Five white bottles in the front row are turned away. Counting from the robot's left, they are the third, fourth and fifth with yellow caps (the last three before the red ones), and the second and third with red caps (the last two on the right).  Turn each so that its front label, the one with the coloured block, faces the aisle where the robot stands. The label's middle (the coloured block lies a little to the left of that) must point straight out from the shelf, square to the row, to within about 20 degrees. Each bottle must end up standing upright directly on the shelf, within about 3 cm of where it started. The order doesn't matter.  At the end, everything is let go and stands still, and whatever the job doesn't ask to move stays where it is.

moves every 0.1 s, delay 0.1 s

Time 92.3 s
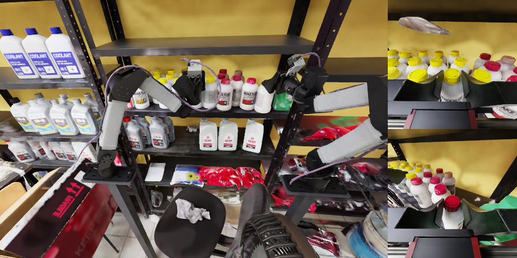C536 R584570442457483589590500544047 L501570461503469595600499497046

R500499500500500500481 L500500499500500500483
R500499500500500500481 L500500500500500500483
R500499500500500500481 L500500500500500500483
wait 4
R500485499506500500490
R501471498512501501490
R501457495516501501490
R502444493520501501490
R503433492522502502490
R503421490524502502490
R503422490524502502490
R503423490524502502490
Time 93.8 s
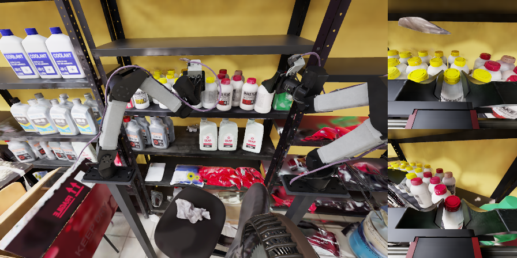C536 R584568443457483589590500543047 L501570461503469595600499497046

R503426489524502502490
R506430491522505502490
R508431492521508503490
R513430492521515505490
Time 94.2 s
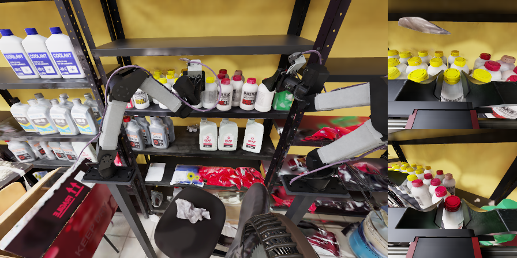C536 R584568443459484590591500541047 L501570461503469595600499497046

R512429492522514505490
R510429492523511504490
R514431493522516505490
R515435493521522506490
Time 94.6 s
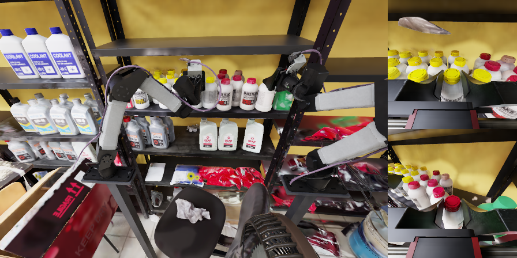C536 R585567443468484594595501532047 L501570461503469595600499497046

R515436492520527508490
R517439491519529509490 L499490498503502497490
R521442492517532510490 L499479497505503493490
R522447493515533510490 L498467495507503491490
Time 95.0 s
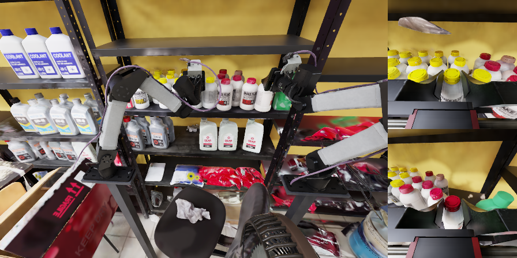C536 R584568443485485598599501515047 L501570461503469595600499497046

R521451494514533510490 L497456494510504489490
R522452497513533509490 L496444492511505487490
R522449497514533510490 L495432491512505486490
R521451496514533509490 L494432492511505486490
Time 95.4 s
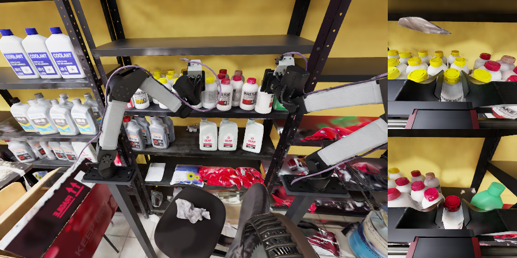C536 R585570443510488599599498490047 L501570461503469595600499497046

R519453495513533509490 L493432492511505486490
R516456494513532509490 L491435492511505486490
R515459492512531510490 L490436492512505486490
R513462491512528509490 L489438493512504486490
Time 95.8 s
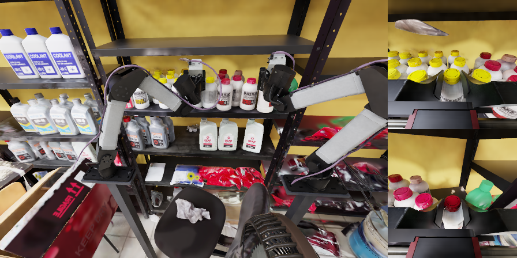C536 R587569445540487591591494459047 L501570461503471596600502497046

R510465491511525509490 L488440494511504486490
R507468492511519508490 L488442495511504486490
R503471493510514508490 L488443494511504486490
R501478494510507507490 L490457495509503489490
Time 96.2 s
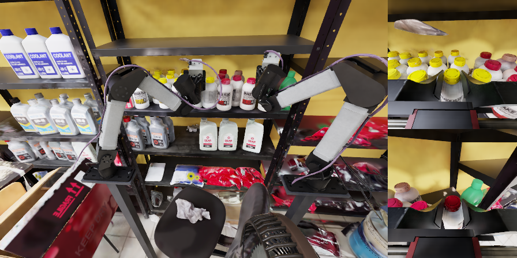C536 R589568444556485582582495443047 L501570461503471596600502497046

R498484496509503506490 L491471497506503492490
R496485497508500505490 L491475497506502492490
R495494498506499504490 L492485498505502493490
R494500499505498503490 L492493499504502494490
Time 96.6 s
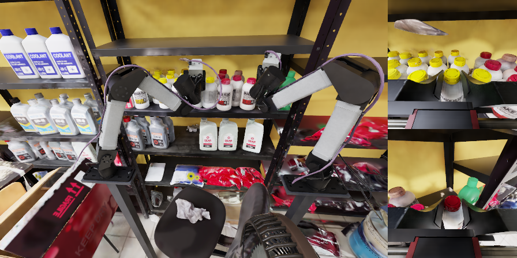C536 R590568444561485578579500438047 L501570461503471596600502497046

R493501500504497502490 L493494499504502495490
R493504500503497500490 L494499500503501497490
R493505499503497500490 L496504501
R493506500502497499490 L497508502501501499490
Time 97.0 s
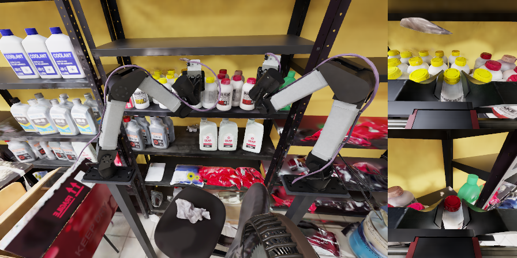C536 R590570443562484577578502437047 L500570461502469595600499497046

R493509500500497499490 L497511502
R492509500499496498490 L498512503
R492503500499496498490 L498506502
R492497500499496498490 L498500503
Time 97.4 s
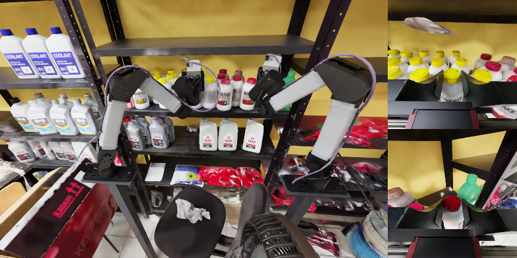C536 R590570443562484577578503437047 L500570461502468595600498497046

R492498501499496498517 L498500503499501501514
R492498501499496498517 L499500503499501501513
R492498501499496498514 L499500503499501501511
R493498500498497497500 L498500503
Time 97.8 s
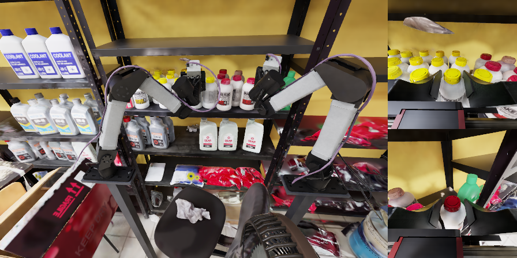C536 R590570443562484577578504438062 L500570461502468595600498497058

R493498500498497497500 L498500503
R494498500498497497500 L498500503
R496499500498498497500 L498499502
R498500500 L497498502
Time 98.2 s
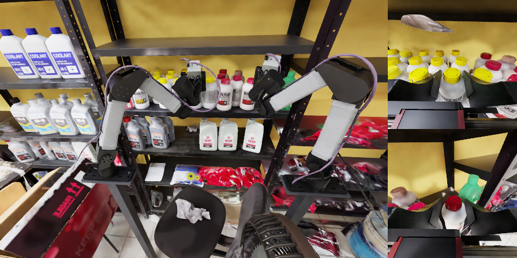C536 R589569443560483578580502440062 L500571461503470595600499497058

R499501501 L497497501
R499501500 L497496501
R500501500 L499495500
L500495499
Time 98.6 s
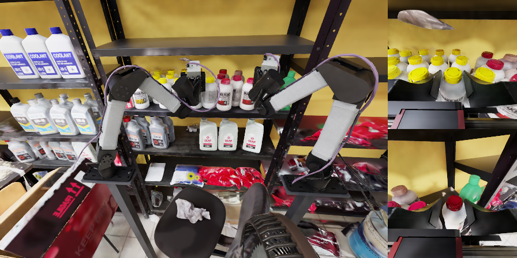C536 R588569444559483579580501440062 L500571462503470595600499497058

L500497499
hold
hold
hold
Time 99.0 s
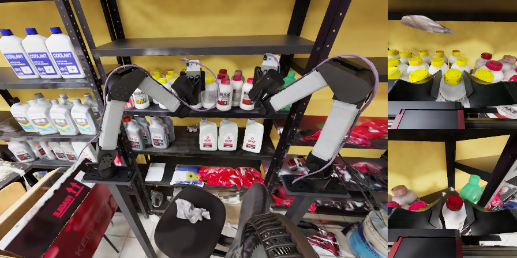C536 R588569444559483579580501440062 L500571461503470595600499496058

R499498502500495500507 L499499496
R498496503501491499507 L498499492
R498496503502484499500 L498499484
R500501503502479498500 L499498476
R498507503502475497500 L501498468
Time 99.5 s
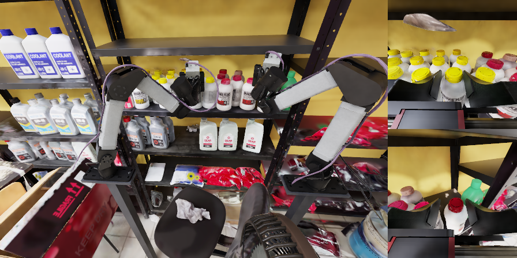C536 R587566443548480585587501451069 L499571459505470595600500495058

R497509504502474498500 L502498463499500499500
R493510504502472498500 L503498461498500498500
R491509504502471499500 L504497461497500498500
R490507503503471499500 L509497464497500498505
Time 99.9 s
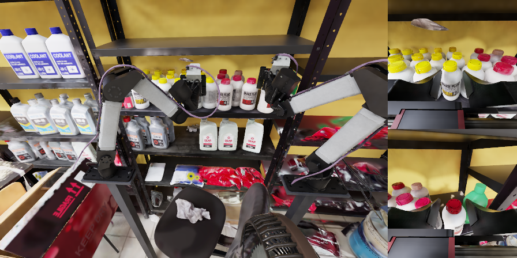C536 R588566443522476595597499477069 L503570446510470595599500490059

R489506501503470500500 L514500466496501499505
R489506499503470500500 L522502475497501500500
R489504497503470501500 L528501484497501501500
R489502496504470501500 L530501499497501501500
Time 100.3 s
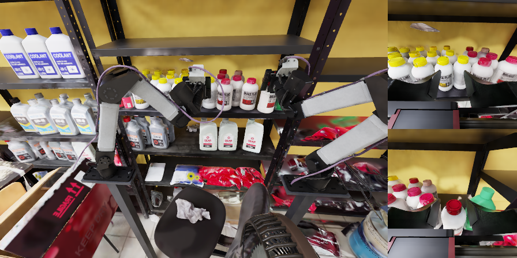C536 R588567443496473596600497503069 L509566439513470595599496485063

R488502496504472502500 L531509509497501503500
R489502495503477502500 L527520511496501506500
R490499493504478503489 L523522513496502506500
R493496493505479503489 L518518515497502505500
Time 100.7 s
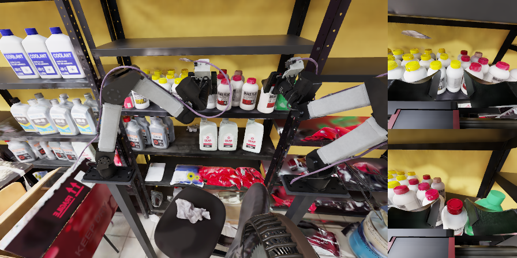C536 R586568443477473593597497523065 L514567440515472595599497484063

R496496494505481503493 L515513517498502503500
R494498494506479503500 L514512515498502503500
R494500494506477503500 L514514513498502503500
R495499494505481503500 L513514509498501503500
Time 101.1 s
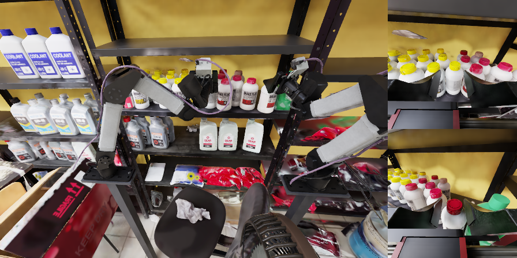C536 R587569443459470586591498542059 L515566445516473595598497483063

R497498494504486503500 L512514506499501503500
R500495495504491503500 L511514504499501503500
R503497498504493503500 L511515504499500503500
R504497500503495502500 L510515504499500503500
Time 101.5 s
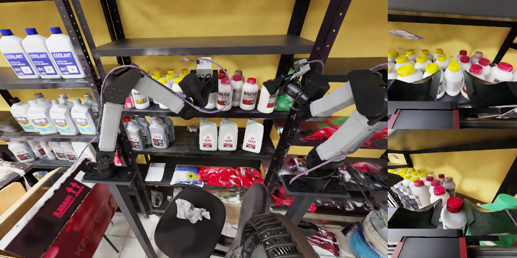C536 R587570442452469582587498550059 L515566445517473595598497482063

R503497500502497502500 L510515504
R502496500502498502500 L507512503
R502496501502499503500 L504505502
R503496501502500503500
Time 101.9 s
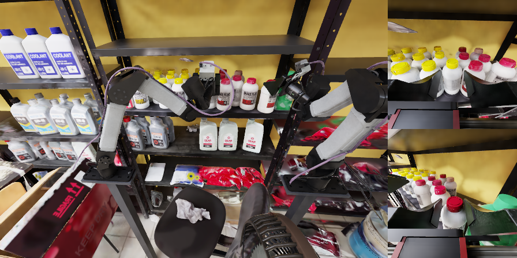C536 R587570442450468580585498553059 L518570446517474595598500482063

R504496501501500503500 L500498500
R503496501501500502495
R503497501501501501495
R502497501
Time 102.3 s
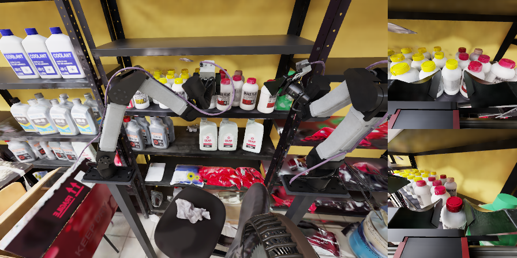C536 R587570442450467580585499553055 L518569446517474595598500482063

R501497500
R501497500
R501497500
R501497500501501500473
R501497501501501500473
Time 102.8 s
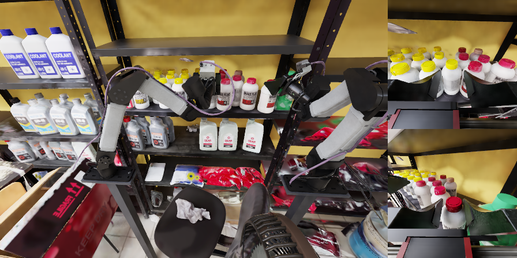C536 R587569442450467580585499553048 L518569446517474595598500482063

R501498501501500500481
R501498501501500500481
R501499500501500500481
R501498500
R500499500
R500499500
hold
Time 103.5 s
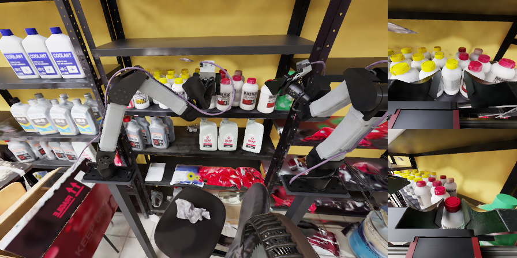C536 R587569442450467580585499553047 L518569446517474595598500482063

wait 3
R501487498505501500490
R502475496510502500490
R502464494514502500490
R503453491517502500490
R503441490519503500490
R504430488521504500490
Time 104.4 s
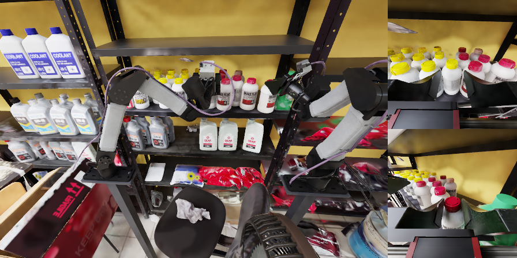C536 R587568443450466580585499553047 L518570446517474595598499482063

R506431488520507501490
R508437488519510501490
R510450492516517504490
R510459497514522505490
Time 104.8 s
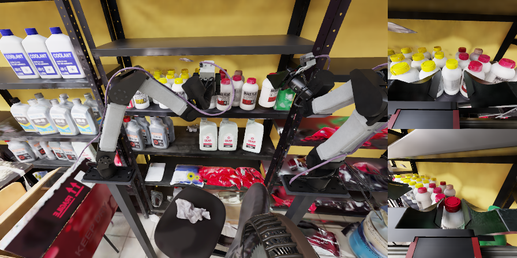C536 R588561442454461580588496548047 L518570446517474595598499482063

R509462501512526507490 L501497504
R513463503512530508490 L502495507
R518464506511532508490 L503495513501500500500
R522463508512533508490 L504495518502500500500
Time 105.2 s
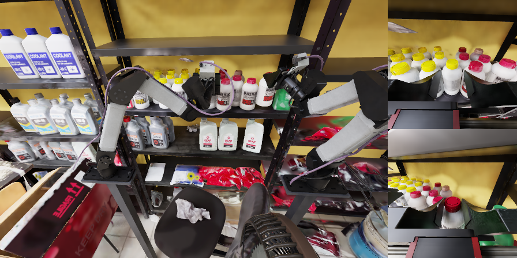C536 R585562445469462587595499533047 L517570447517474595599500483063

R523464510511533508490 L507494520
R520465512511532508490 L508493520503501499500
R517463508513530508490 L509491519503502498496
R514461504514527507490 L509490519504502498500
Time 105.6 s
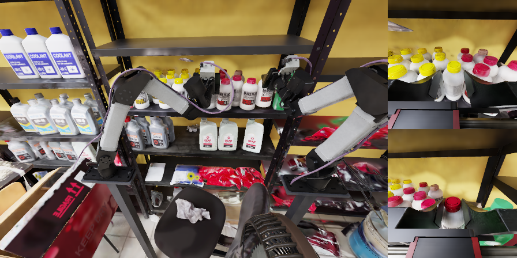C536 R586567453497468595600499503047 L518571454515472595599501484061

R511458498516521507490 L508491517503502498494
R510454494517515506490 L508491516503502498500
R508462492516510505490 L507492512503502498500
R506473493513506504490 L506493510502502498500
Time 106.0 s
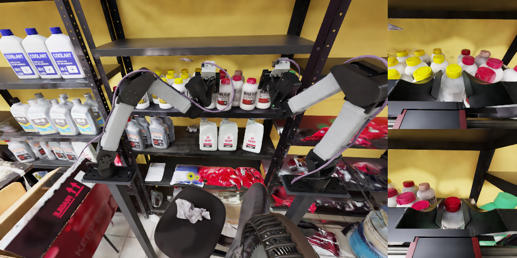C536 R588569455510469594599498489047 L519572458515471594599501484057

R502482494511503504490 L505492506502502498500
R500488494509502503490 L504492504
R499489494508501502490 L504492503
R498495494506500501490 L504492503
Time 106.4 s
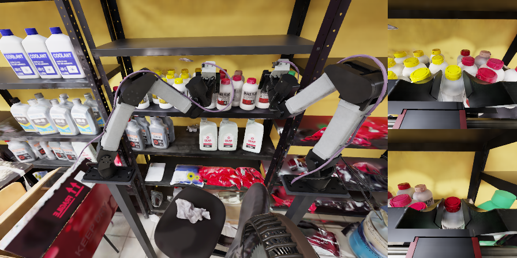C536 R589570456513466593599500486047 L519572459516470594599501484057

R497500494504500500490 L503492503
R497504494 L503492503
R497507494502499499490 L502492502
R496509494 L502494501
